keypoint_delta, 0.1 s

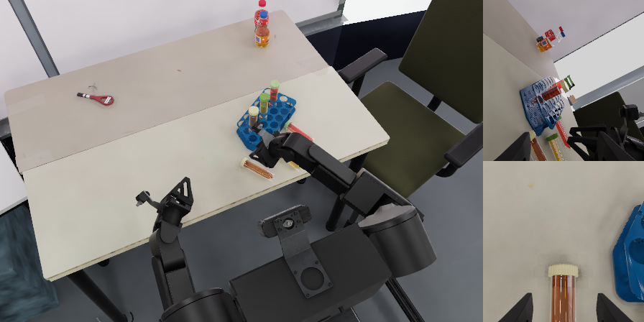R 47 1093 769, -61 69 38, 53 0 85, 40. L -163 1025 609, 23 -1 97, 48 -87 -12, 43. Camera 1205, 0 83 56, 100 0 0

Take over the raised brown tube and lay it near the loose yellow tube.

done
